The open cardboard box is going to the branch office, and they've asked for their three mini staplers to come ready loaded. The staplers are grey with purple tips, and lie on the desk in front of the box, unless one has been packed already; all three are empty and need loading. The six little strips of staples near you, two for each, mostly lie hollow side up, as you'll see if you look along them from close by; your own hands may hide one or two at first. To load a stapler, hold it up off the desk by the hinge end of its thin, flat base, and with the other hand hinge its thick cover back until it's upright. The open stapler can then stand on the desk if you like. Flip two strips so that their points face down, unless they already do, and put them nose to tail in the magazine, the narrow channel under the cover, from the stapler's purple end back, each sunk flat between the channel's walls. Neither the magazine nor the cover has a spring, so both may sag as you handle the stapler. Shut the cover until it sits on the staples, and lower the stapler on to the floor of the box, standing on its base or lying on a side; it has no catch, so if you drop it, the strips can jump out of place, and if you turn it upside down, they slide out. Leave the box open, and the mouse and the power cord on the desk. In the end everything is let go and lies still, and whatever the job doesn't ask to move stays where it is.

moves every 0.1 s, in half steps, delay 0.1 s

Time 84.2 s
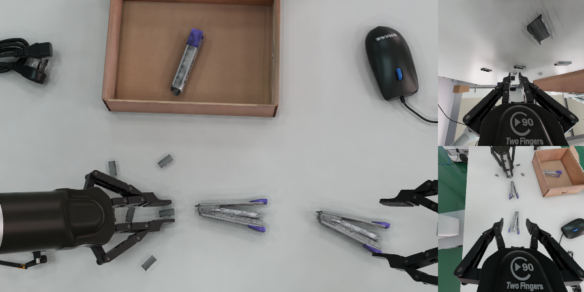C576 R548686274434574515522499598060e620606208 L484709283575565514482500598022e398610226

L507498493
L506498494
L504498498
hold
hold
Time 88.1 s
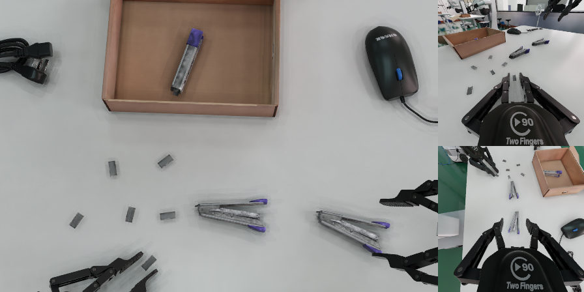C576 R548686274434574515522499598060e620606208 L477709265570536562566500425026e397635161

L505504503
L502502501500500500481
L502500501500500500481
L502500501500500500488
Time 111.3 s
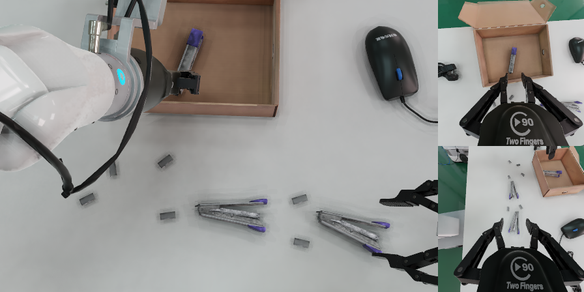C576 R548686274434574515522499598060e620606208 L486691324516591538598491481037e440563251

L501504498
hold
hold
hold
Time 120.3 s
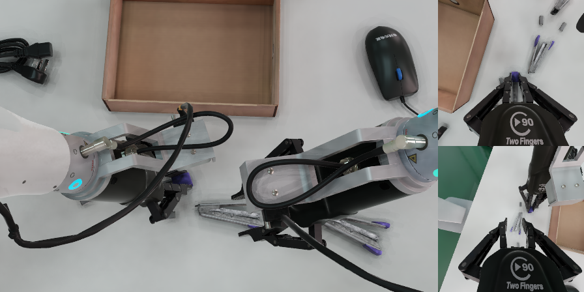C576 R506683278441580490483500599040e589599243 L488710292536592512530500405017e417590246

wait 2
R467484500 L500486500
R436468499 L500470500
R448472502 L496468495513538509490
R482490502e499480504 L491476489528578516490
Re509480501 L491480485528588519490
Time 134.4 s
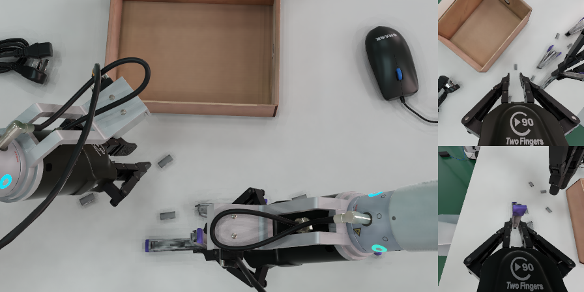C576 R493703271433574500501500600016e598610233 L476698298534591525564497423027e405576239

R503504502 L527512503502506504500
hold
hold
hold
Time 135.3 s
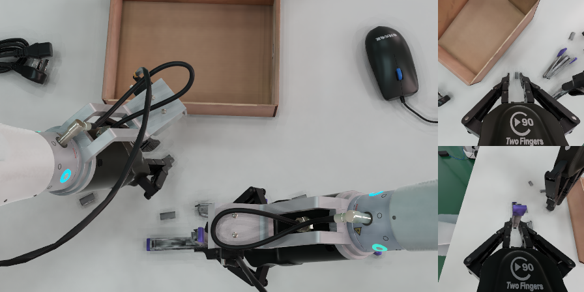C576 R493703272433574501501500600016e598610233 L481708301530592525562500422027e415581246

L507510500
L504506501
L503502502502500501480
L502500501502500501480
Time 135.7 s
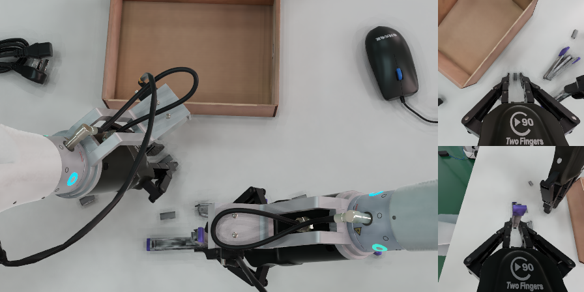C576 R493703272433574501501500600016e598610233 L482710300531592525563500422024e416583246

L503500499500502500487e497504498
hold
hold
hold
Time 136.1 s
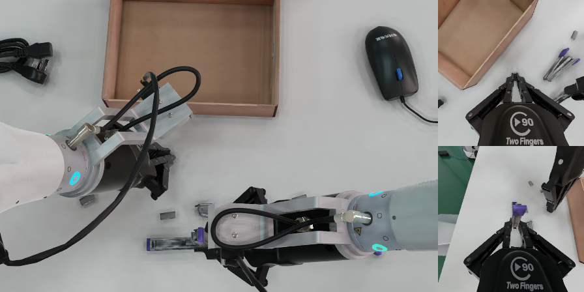C576 R493703272433574501501500600016e598610233 L482710301531592525562500422008e416584246

hold
hold
hold
hold
hold
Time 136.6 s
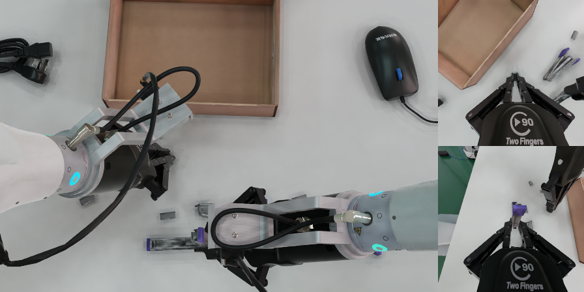C576 R493703272433574501501500600016e598610233 L482710300531592525562500422008e416583246

L498484499
L500468500
L498468474503520492500
L496480445503540485500
L480496425499538480500
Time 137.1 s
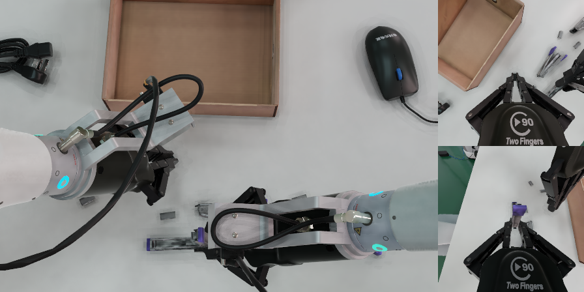C576 R493703272433574501501500600016e598610233 L483705297537590522551500414008e411583243

L481498423498536477500
L483496424500536478500
L484496422501536477500
L487496422504536476500
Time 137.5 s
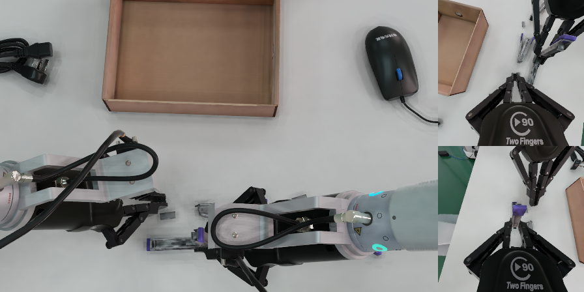C576 R493703272433574501501500600016e598610233 L481703282555583510519498402008e398593233

L488498420505534474500
L507504449501518484500
L524512482496500495500
L527506499
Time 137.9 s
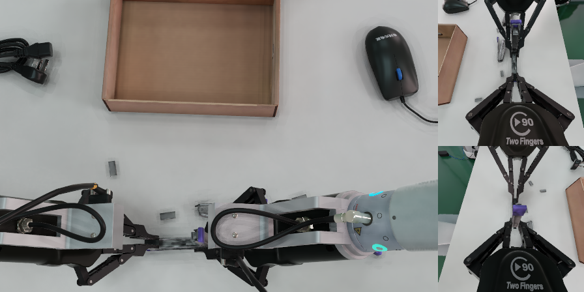C576 R493703272433574501501500600016e598610233 L480704271566575501501500400008e394601227

L517506499
L506506499
L504502498
hold
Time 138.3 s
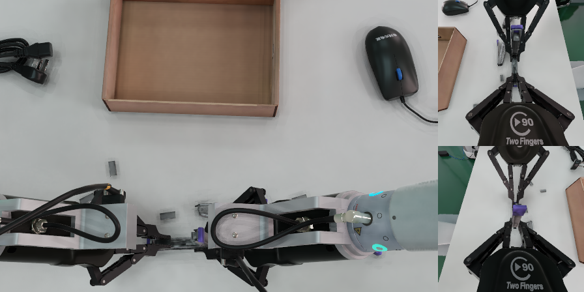C576 R493703272433574501501500600016e598610233 L483704271567575501501500400008e395602228

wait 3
L503504499
L504506498
L504506498
L503504499
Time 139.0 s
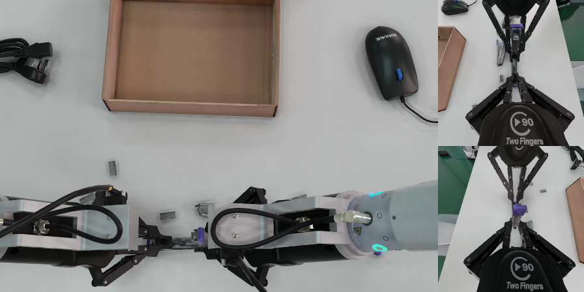C576 R493703272433574501501500600016e598610233 L483705270567575501501500400008e395602228

hold
L501502503
L499502502
L500500500
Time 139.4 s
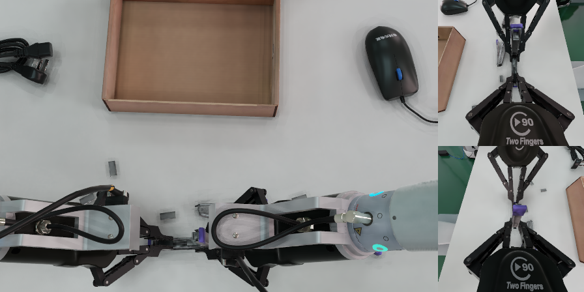C576 R493703272433574501501500600016e598610233 L483705270567575501501500400008e396602228

hold
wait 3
L500500500499502502507
L500500500499502502507
L501500498500500500505
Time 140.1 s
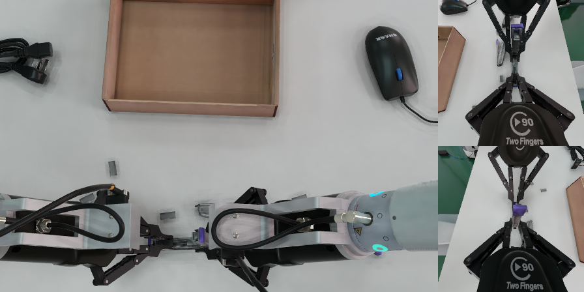C576 R493703272433574501501500600016e598610233 L483705271566575500500500400011e396602228

hold
hold
hold
hold
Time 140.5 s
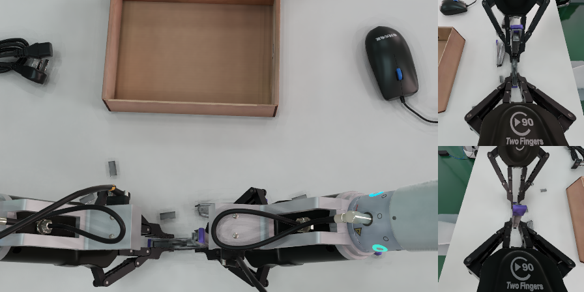C576 R493703272433574501501500600016e598610233 L484705270566575500500500400013e396602228

L487492501
L476484501
L452484504500500493517
L437488509502500487517
L458498501498496492511
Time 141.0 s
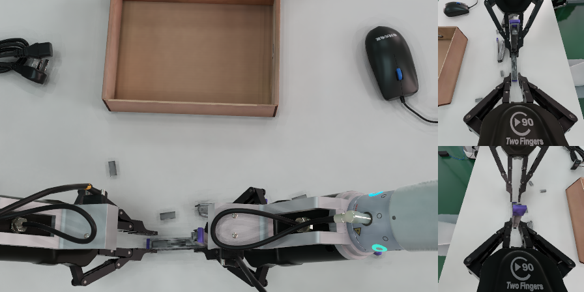C576 R493703272433574501501500600016e598610233 L476703271568573500499501400023e395602227

L494498494
L507494500
L502496504
L504496505
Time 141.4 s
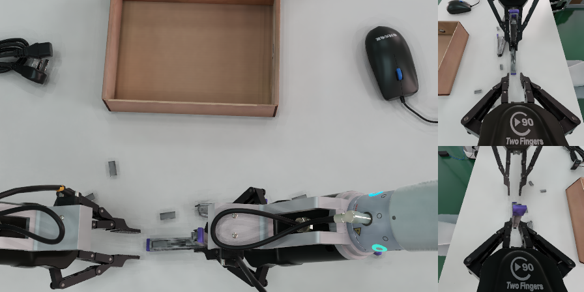C576 R493703272433574501501500600016e598610233 L473704270570572500500500400029e395604226

L504496505
L502496504
L502498501
hold
hold
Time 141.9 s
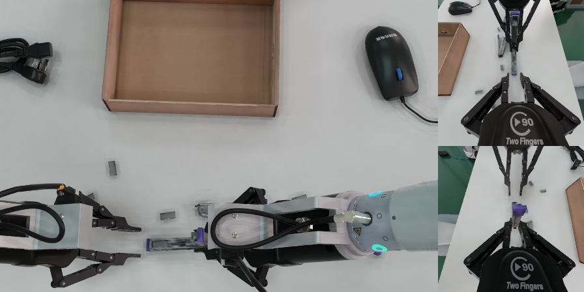C576 R493703272433574501501500600016e598610233 L473703270570571500500500400029e394603226

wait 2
L471500522495484516496
L445498543490466529500
L429492564496462536500
L427490564499462535500
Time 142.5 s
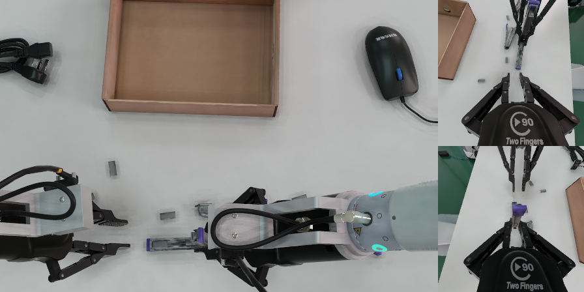C576 R493703272433574501501500600016e598610233 L467704274560580505518494402027e392597225

L429490564501464534500
L431488565504464534500
L462488542506482520500
L494490520506500506500
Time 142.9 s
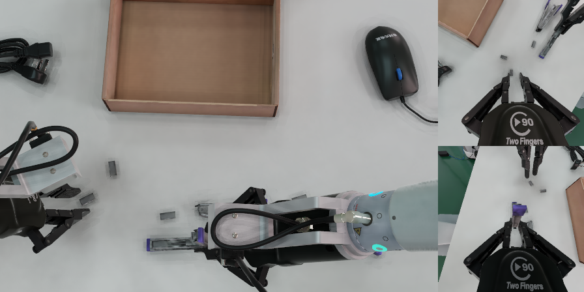C576 R493703272433574501501500600016e598610233 L453703285537591517546498411026e391585226

L499500502
hold
hold
L506526502
L517552504
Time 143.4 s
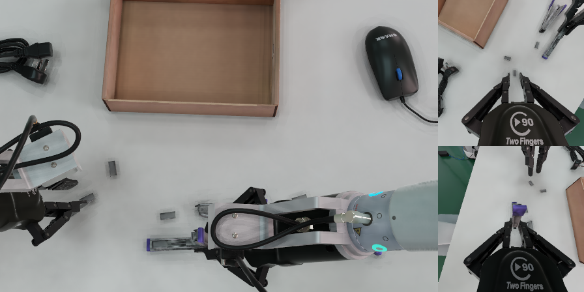C576 R493703272433574501501500600016e598610233 L453703287535592519546501411026e392584227

L514546497
L508526496
L502512501
L502508501
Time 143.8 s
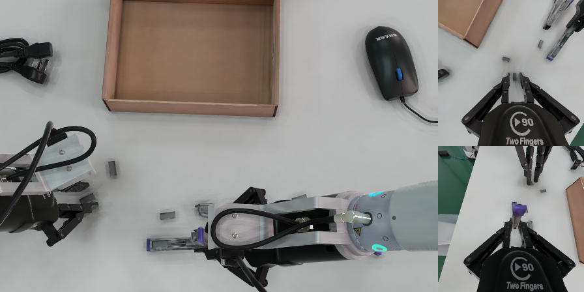C576 R493703272433574501501500600016e598610233 L455710287535592518546500411026e393587229

L500504500500500500481
L500502500500500500481
L500500500500500500488
hold
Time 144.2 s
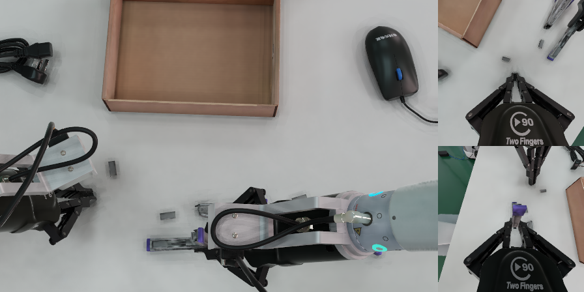C576 R493703272433574501501500600016e598610233 L455710287535592518546500411008e394588229

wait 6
L500484500
L500468500
L537468481502520489500
L572476459503538478500
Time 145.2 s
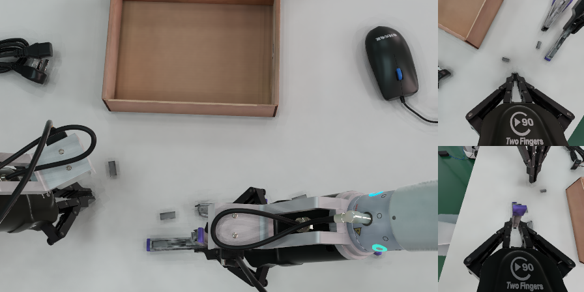C576 R493703272433574501501500600016e598610233 L457707286537591518542500409008e393587229

L585488441499538473500
L585492436500538471500
L587490437504538469500
L590488437504536469500
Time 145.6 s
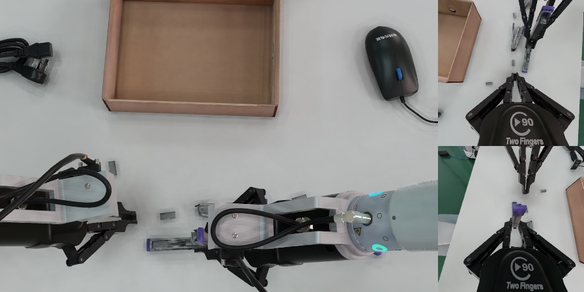C576 R493703272433574501501500600016e598610233 L473703277557582507512500401008e393594228

L566500458499520483500
L545510482496504495500
L526508498
L514508497
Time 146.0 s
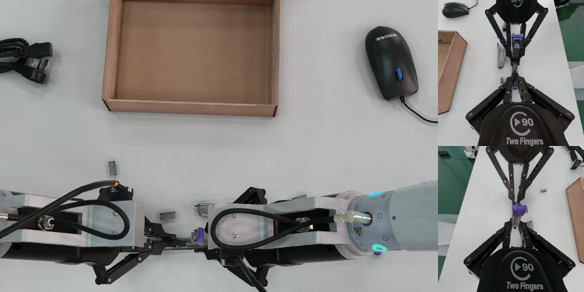C576 R493703272433574501501500600016e598610233 L485703271566575500500500400008e396600229

L505506496
L502504497
hold
hold
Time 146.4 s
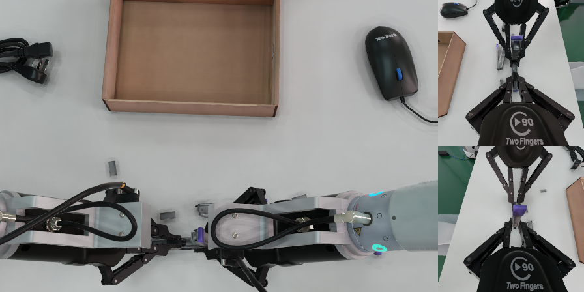C576 R493703272433574501501500600016e598610233 L486703270566575500500500400008e396601229

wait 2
L502502497
L502504497
L502506497
L501506498
L502504501
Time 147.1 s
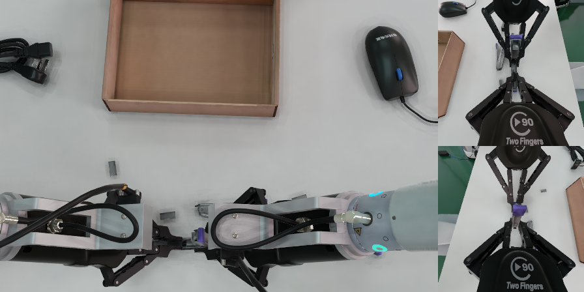C576 R493703272433574501501500600016e598610233 L487704270566575500500500400008e397601229

hold
hold
hold
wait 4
L500500500500500500507
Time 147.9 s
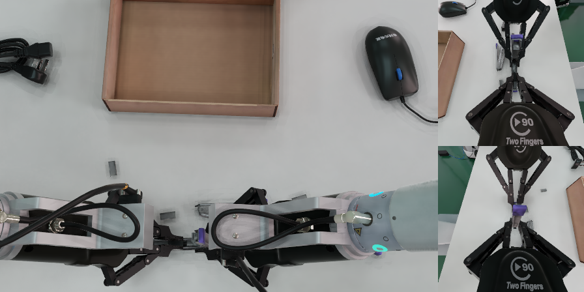C576 R493703272433574501501500600016e598610233 L487704270566575500500500400008e397602229

L500500500500500500507
L499500497500500500506
hold
hold
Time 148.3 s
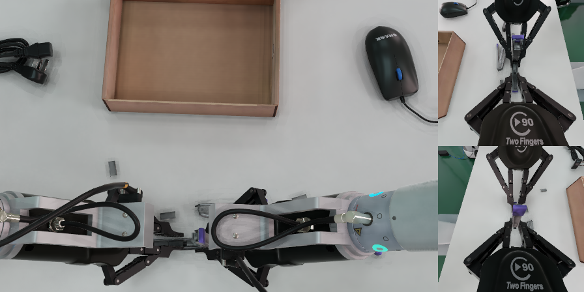C576 R493703272433574501501500600016e598610233 L487704271566575500500500400014e397602229

hold
hold
L487490501
L477482502
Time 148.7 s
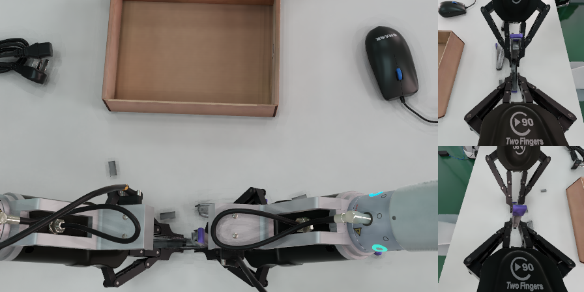C576 R493703272433574500501500600016e598610233 L487704270566575500500500400014e397602229

L439488505502500494516
L406498508502500487516
L433506504496494492511
L487502494495496497500
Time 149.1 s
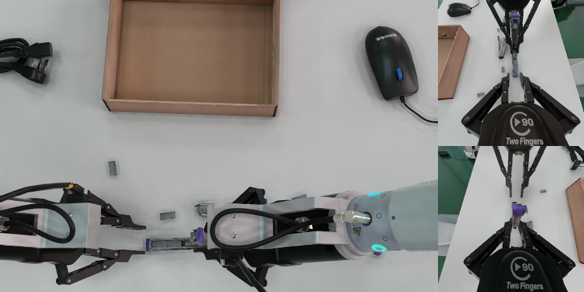C576 R493703272433574501501500600016e598610233 L473704271569572500499501400029e395603227

L511492502
L505496503
L504496505
L504496505
L502498504
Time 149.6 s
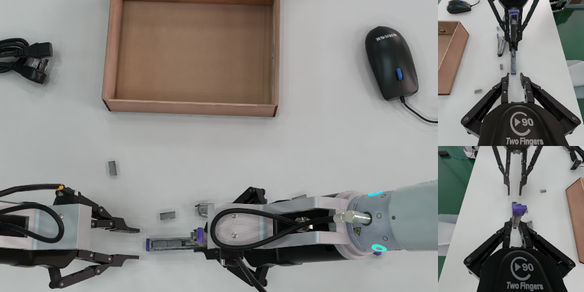C576 R493703272433574501501500600016e598610233 L473704270570572499500499400030e395604226

L502498504
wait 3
L526474500501500496508
L552448501500500493508
L563434503501500491506
L559434505502500489500
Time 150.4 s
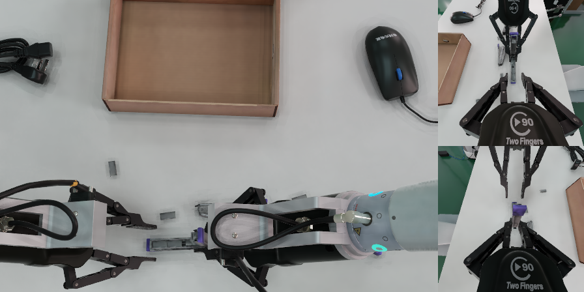C576 R493703272433574501501500600016e598610233 L481697270573569499500499400037e394602226

L557436504502500489500
L557436504501500491500
L544460503
L529486503
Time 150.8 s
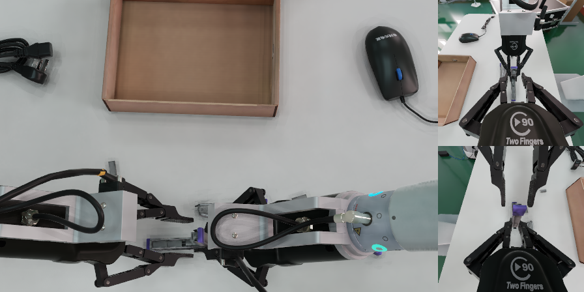C576 R493703272433574501501500600016e598610233 L493684270577564499500499400038e394599227

L514500500
L507502500
L503502499502500501477
L499502497502500501477
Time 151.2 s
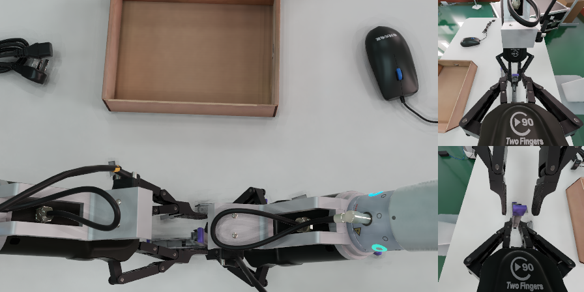C576 R493703272433574501501500600016e598610233 L496683271577563500500500400034e394599227

L496502499500500500485
L494502501
hold
hold
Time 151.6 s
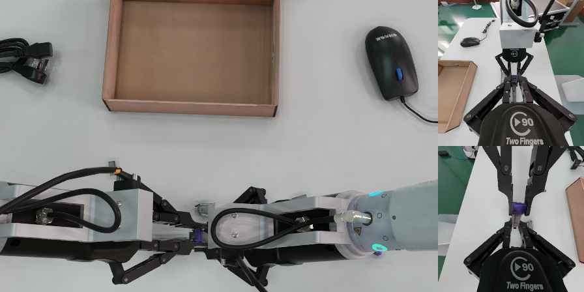C576 R493703272433574501501500600016e598610233 L496683270577563500500500400017e394599227

hold
L493502500
L486502500
L471506500
L461510501
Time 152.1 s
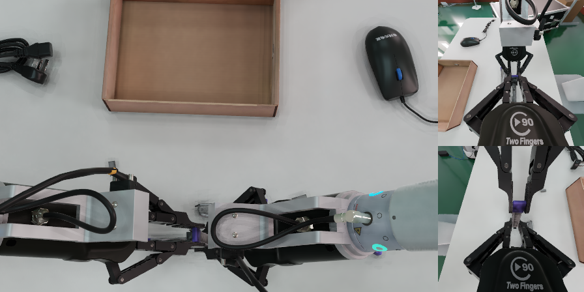C576 R493703272433574501501500600016e598610233 L494684270577563500499500400017e394599227

L457518500
L455522499
L458528499
L462532499
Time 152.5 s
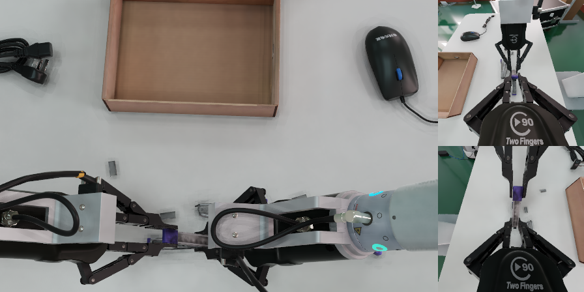C576 R493703272433574501501500600016e598610233 L485688271577564500499501400017e393601226

L469538499
L474540500
L482542498
L488542500
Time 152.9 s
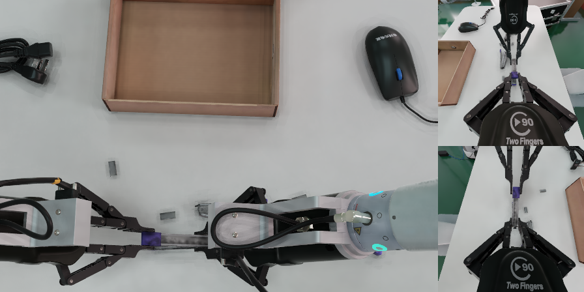C576 R493703272433574501501500600016e598610233 L478696271577564500500501400017e395605226

L496540499
L501538498
L506532499
L508526498
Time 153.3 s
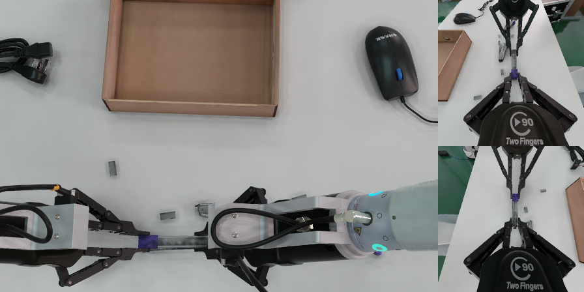C576 R493703272433574501501500600016e598610233 L476704271577564500500500400017e399610228

L510518499
L509512501
L506506502500500500515
L504502501500500500515
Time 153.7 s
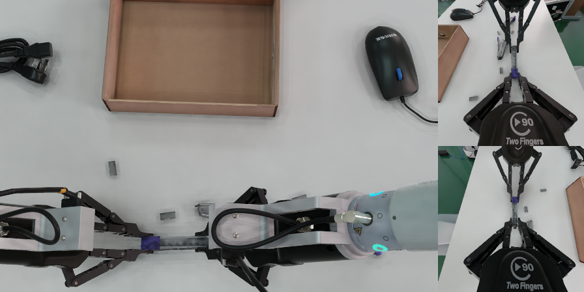C576 R493703272433574501501500600016e598610233 L477708271577564500500500400019e402613229

L501498498500500500511
hold
hold
hold
